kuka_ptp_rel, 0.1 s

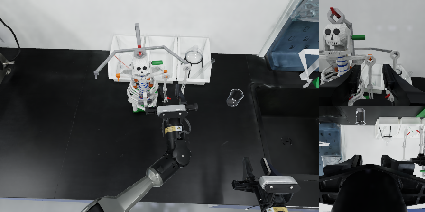R joints 1 55 -32 4 1 -3, 315 -281 242, 95 4 -31, -4 100 0, 33. L joints -48 137 -119 -73 -58 69, 534 -31 274, 98 12 15, 13 -99 -3, 37. Camera 170 -13 839, 47 2 -88, 4 -100 0

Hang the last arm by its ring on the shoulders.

R: PTP_REL {A1 1.41, A2 3.87, A3 -0.58, A4 1.68, A5 -4.59, A6 -1.27}
R: GRIP(34.1)
L: PTP_REL {A1 -0.69, A2 -2.44, A3 3.55, A4 -0.64, A5 -0.14, A6 -0.38}
